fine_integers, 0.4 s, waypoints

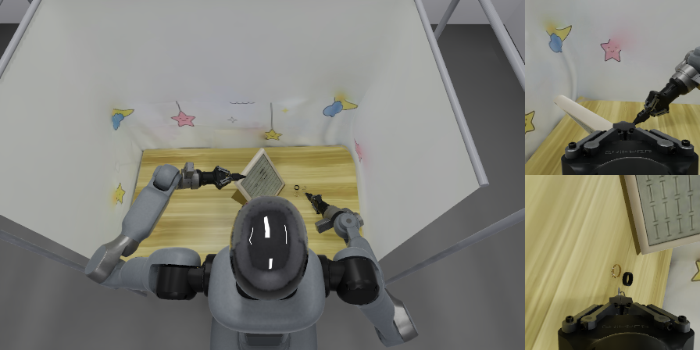R 445 -186 24, 72 40 -57, 50 28 82, 1. L 436 84 212, 20 -93 -30, -98 -20 -2, 0. Camera -153 9 1331, 47 0 -88, 0 -100 0
44496,-18612,2427,12261,21003,10994,92,43576,8425,21230,15958,-13154,11919,0

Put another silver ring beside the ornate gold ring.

44433,-18657,1757,12273,21062,10954,1311,43377,8540,20447,16099,-13155,11714,0
